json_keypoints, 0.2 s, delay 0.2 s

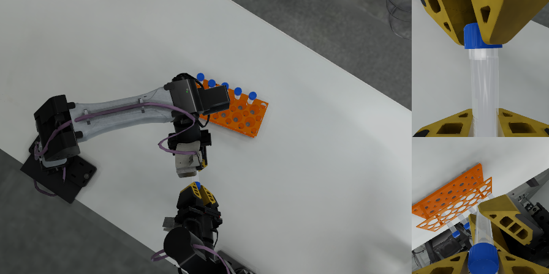R 157 -61 197, 63 50 -59, -12 82 56, 20. L 196 -28 157, -58 -55 -60, -65 76 -6, 13. Camera 211 -50 971, 8 5 -100, 55 -84 0
{"right": {"points": [80.4, -120.7, 267.6, 159.0, -77.4, 185.5, 154.0, -44.5, 207.9]}, "left": {"points": [265.7, 37.3, 229.2, 185.2, -15.6, 155.8, 206.7, -40.9, 157.9]}}

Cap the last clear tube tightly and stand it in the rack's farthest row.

{"right": {"points": [89.2, -114.6, 260.5, 165.4, -66.0, 180.4, 165.2, -44.3, 198.2]}, "left": {"points": [265.5, 37.2, 230.7, 188.0, -21.6, 159.8, 200.9, -36.8, 161.2]}}
